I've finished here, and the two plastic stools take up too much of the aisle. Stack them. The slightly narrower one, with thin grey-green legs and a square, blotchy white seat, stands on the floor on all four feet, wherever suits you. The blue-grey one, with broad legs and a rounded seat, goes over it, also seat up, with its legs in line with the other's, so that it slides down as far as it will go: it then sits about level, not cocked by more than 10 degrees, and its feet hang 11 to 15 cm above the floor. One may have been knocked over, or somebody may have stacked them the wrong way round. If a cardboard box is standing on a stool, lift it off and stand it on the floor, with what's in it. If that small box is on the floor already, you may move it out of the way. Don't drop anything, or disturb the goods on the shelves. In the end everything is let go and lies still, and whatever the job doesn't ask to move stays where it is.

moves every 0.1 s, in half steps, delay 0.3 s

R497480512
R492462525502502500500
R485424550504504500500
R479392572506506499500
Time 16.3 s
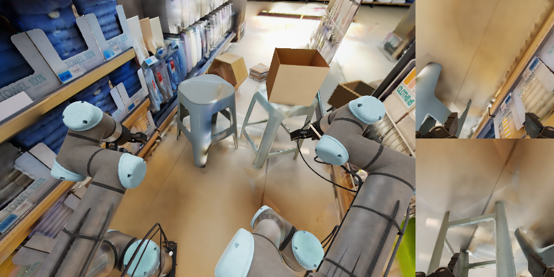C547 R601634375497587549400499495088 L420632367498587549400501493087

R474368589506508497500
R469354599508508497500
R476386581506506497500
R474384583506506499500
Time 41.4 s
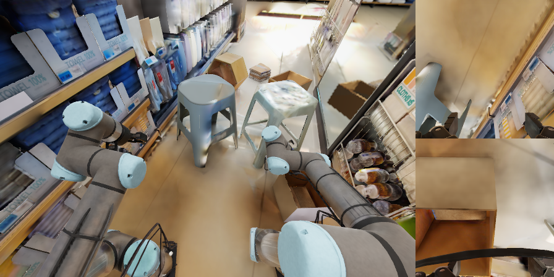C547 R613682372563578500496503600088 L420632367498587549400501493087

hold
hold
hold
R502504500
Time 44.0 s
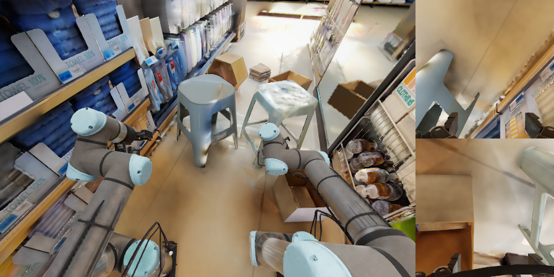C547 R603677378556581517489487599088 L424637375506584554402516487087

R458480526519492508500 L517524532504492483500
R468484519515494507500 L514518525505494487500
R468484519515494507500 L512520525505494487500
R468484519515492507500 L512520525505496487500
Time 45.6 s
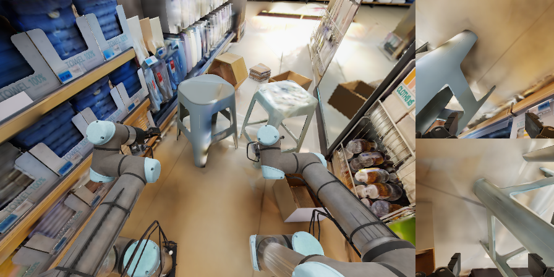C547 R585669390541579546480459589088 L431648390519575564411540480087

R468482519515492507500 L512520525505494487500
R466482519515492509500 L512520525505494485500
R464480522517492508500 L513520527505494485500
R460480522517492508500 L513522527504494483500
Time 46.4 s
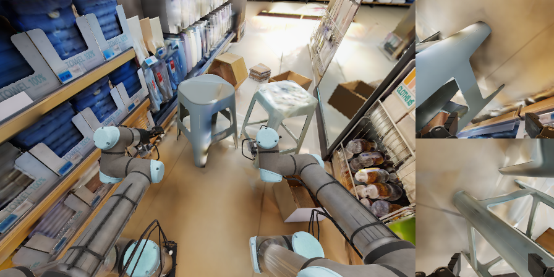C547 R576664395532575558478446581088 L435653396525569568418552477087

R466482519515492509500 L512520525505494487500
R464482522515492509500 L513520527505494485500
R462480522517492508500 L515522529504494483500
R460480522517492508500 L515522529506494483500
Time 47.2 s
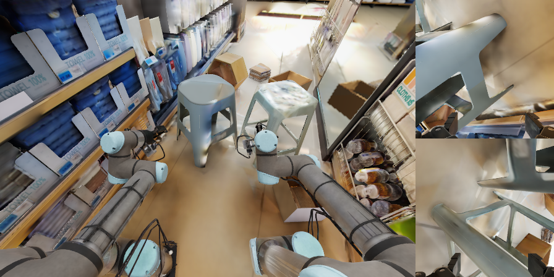C547 R568660400524569568477435573088 L437657403529563572425562476087

R464480520515492509500 L512520525505494485500
R460480522515492511500 L513522527504494483500
R460478522517492510500 L513522527504494483500
R458478522517492510500 L515522529504494483500
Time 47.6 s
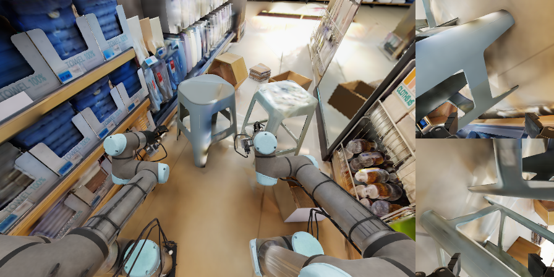C547 R564658402519565573477430568088 L439659406531560574429567476087

R468482517515492507500 L512518523505494487500
R468482517513492507500 L510520523505494487500
R466480517515492507500 L512520523505494485500
R464480520515492509500 L512522525505494485500
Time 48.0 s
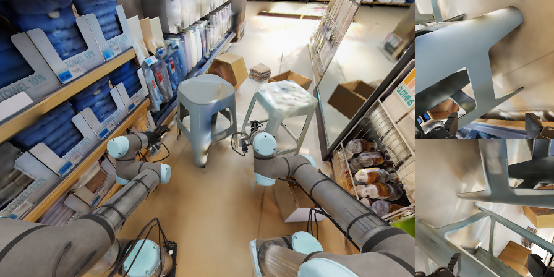C547 R559655405513560579478424562088 L440662409533555576435572475087

R460478520517492510500 L512522525504494483500
R460478522517492510500 L515522527506496483500
R458476522517492510500 L515522527506496483500
R468482517513492507500 L512518521505496487500
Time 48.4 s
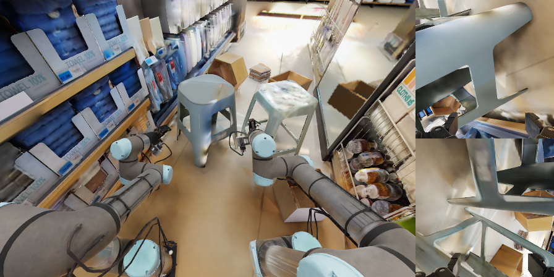C547 R555653408509556582478420556088 L442664412534552579440576475087

R468480517513492507500 L510518521505496487500
R466480517513492509500 L510520521505496485500
R464476518515492509500 L512520525505494485500
R462474520517492510500 L512522525504494483500
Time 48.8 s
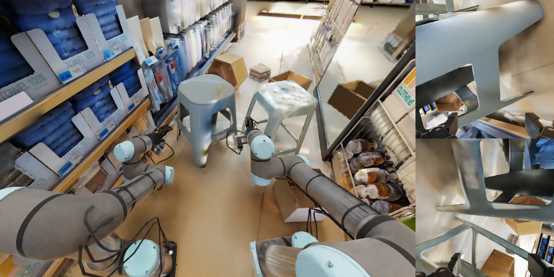C547 R550651410504551586480416551088 L443666415535548580446580476087

R460474520517490510500 L513522527506494483500
R458474520517490510500 L513524527506494483500
R468478517515492509500 L510518521505496487500
R468478517515492509500 L510518521505496485500
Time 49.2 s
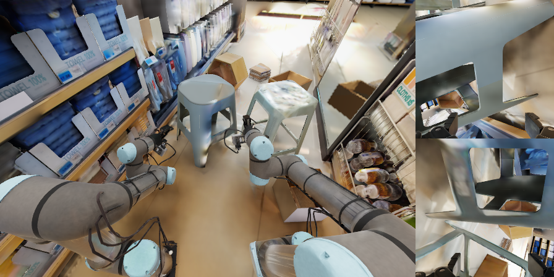C547 R547648412500547588481413546088 L444668418536544582451584477087

R466478517515492509500 L510518523505496485500
R464476518515492509500 L512520525504494483500
R462474520517492508500 L513520527506494483500
R460474520517492508500 L515522527506494483500
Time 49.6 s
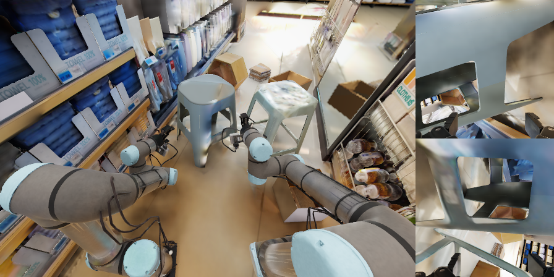C547 R542646414495541591483410539088 L445671421537540584456587477087

R460474520517490510500 L513522527506494483500
R467478515513492509500 L510516521505496487500
R467478515515492509500 L510518521505496487500
R467478515515492509500 L508518521505496485500
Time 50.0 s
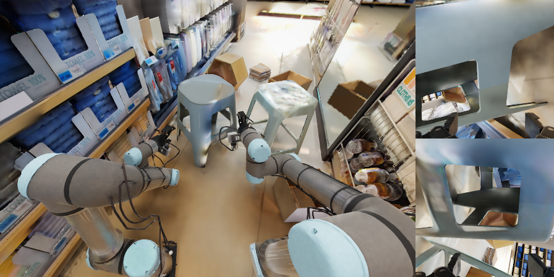C547 R538643417491535593485407533088 L447673424538536585463590479087

R464476518517492508500 L510520523507494485500
R462474518517492508500 L510522525506494483500
R460474518517490510500 L511522527506494483500
R460474518517490510500 L511522527506494483500
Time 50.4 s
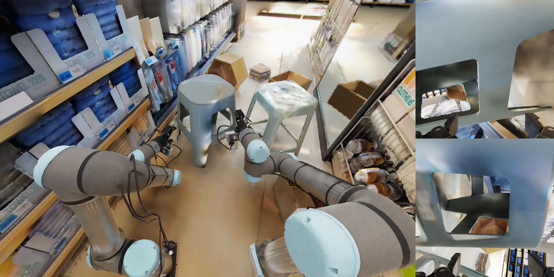C547 R534641419486528595488404526088 L448676427538531587469593480087

R462474518517490510500 L511522527506494483500
R464476518517492508500 L510522525506494483500
R465478515515492509500 L510520523507496485500
R469480513513492509500 L510518519507496485500
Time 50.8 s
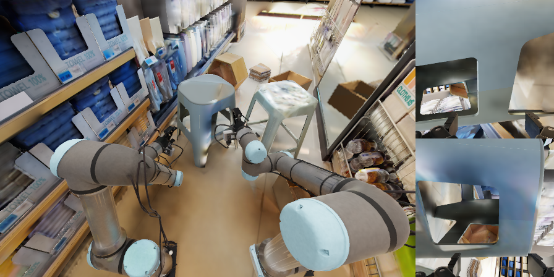C547 R530638421482521596490402520088 L449678429538527589476595482087

R471480513513494507500 L508516517505496487500
R473482511511494507500 L508516515505496489500
R477484510511494505500 L506514516503496490500
R479486510511494505500 L505512514503498492500
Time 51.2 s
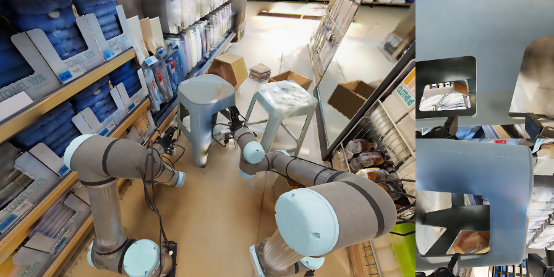C547 R525635423478514596494401513088 L451681432538521590483597484087

R481486508509494505500 L505512514503498492500
R483488508509496505500 L505510512503498492500
R484488506506496503500 L505510510503498494500
R486490505506496503500 L505508510503498494500
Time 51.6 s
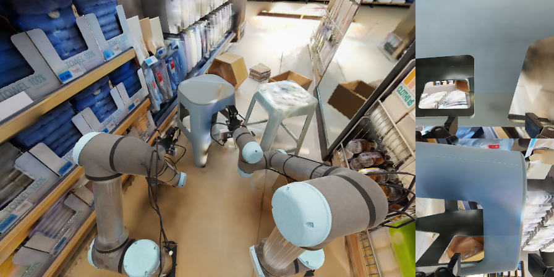C547 R523634424475509596496400509088 L451682434537518591487598485087

R486490505506498503500 L503508508501498494500
R488492505504498504500 L503506508
R488492503504498504500 L503506508502498496500
R490492503 L503506506
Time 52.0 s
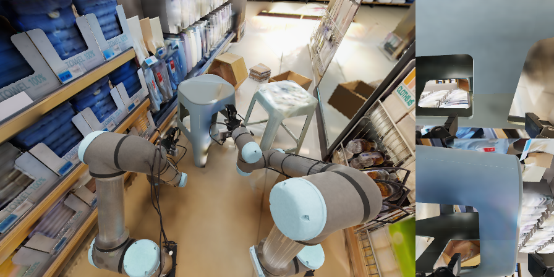C547 R521633425474507596497400506088 L452683435537516591490599487087

R490492503504498502500 L503506506502498496500
R492492503 L503506506
R492492503504498502500 L503506506
R492494503 L503504506502498496500
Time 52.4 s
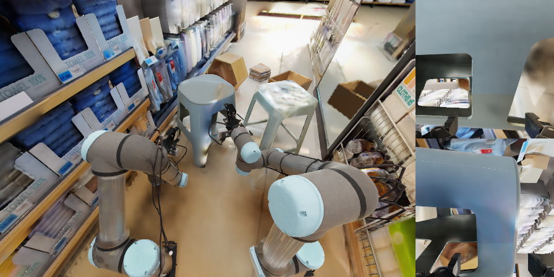C547 R520632426473505596498400505088 L452684436537515592492599487087

R492494503504498502500 L503504506
R490494503 L503504506
R490494503504498504500 L503504506502500496500
R490494503 L502506504
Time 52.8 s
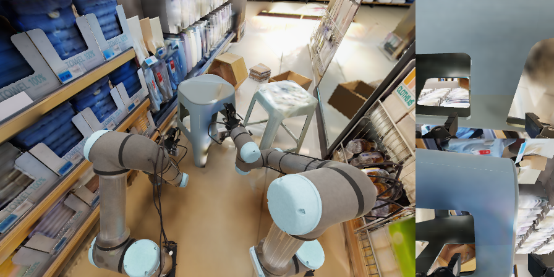C547 R519631426472503596499400503088 L452684437536514592493599487087

R492494503504498504500 L502506504
R492494503 L502506504502500498500
R494494501 L502504504
R496496500
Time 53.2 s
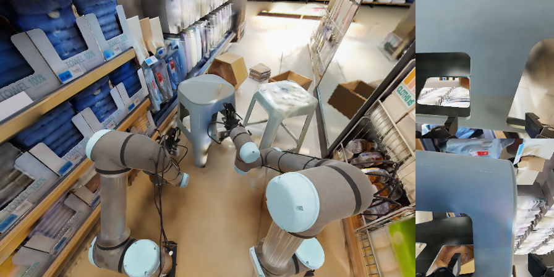C547 R518631426472502596500400502088 L453685437536513592494599488087

R498496500
hold
hold
hold
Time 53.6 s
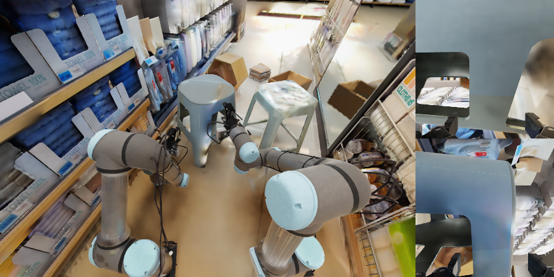C547 R518631427471501596500400501088 L453685437536512592495599489087

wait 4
R497500510 L503502510
R492498521 L508502521
R491498529502498498500 L513504529
R487498535 L516506537
R488500537 L518506538
R490500537 L516506537
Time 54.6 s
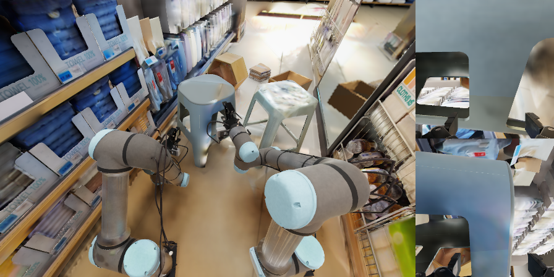C547 R517630428471500596501400500088 L454686439536512592495599489087

R492500537 L515506535
R491500533 L513506533
R493500531 L513506529
R493500527 L511504527
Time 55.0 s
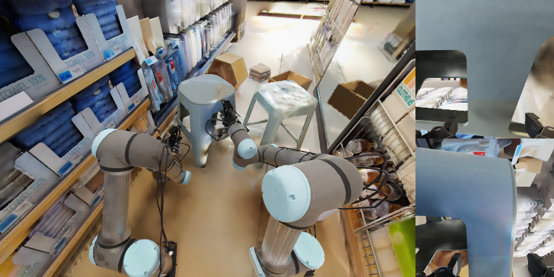C547 R515630432470500595500400500088 L455686443536512592495599489087

R492502525 L510504523500500498500
R494502523 L510504521
R494502519 L508504517
R496502517 L508504517
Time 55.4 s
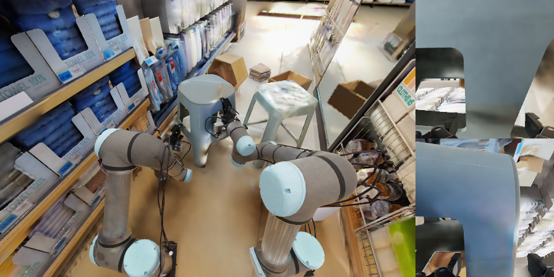C547 R514630435470500595500400500088 L457687447536512592495599489087

R496502517 L506504516
R495502515 L505502514
R495502515 L505502514
R495502513 L505502512
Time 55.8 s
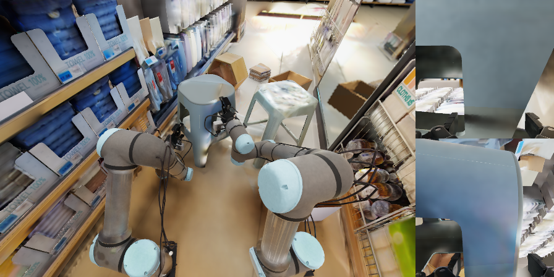C547 R514630438470500595500400500088 L458687449536512592496599489087

R497502512 L505502512
R497500510 L503502510
R497500510 L503502510
R497500508 L503502508
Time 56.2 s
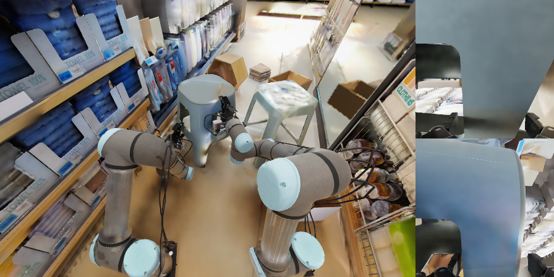C547 R513630440470500595500400500088 L459687451536512592496599489087

R497502508 L503502508
R499502508 L503502508
R499502508 L503502508
R499502508 L503502508
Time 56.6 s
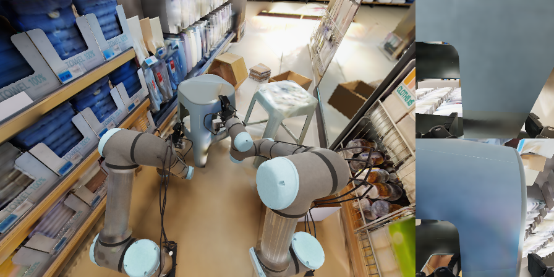C547 R513629441470500595500400500088 L459687452536512592496599489087

R499502508 L503502508
R499502508 L503502508
R497502508 L503502508
R499502506 L503502506
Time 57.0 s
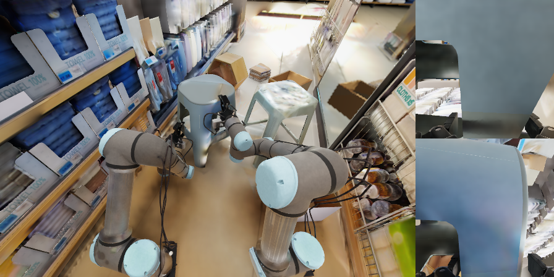C547 R513629442470500595500400500088 L459687453536512592496599489087

R498502504 L502502504
hold
R500502502500502500460 L500502502500500500460
R500502502500502500460 L500502502500500500460
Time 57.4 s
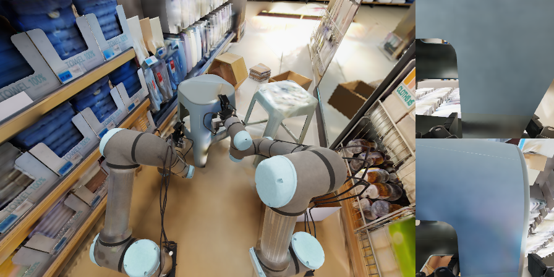C547 R512629443470500595500400500088 L460687453536512592496599489087

R500502502500502500460 L500502502500500500460
hold
R500500500500500500460 L500500500500500500460
R500498500500500500460 L500500500500500500460
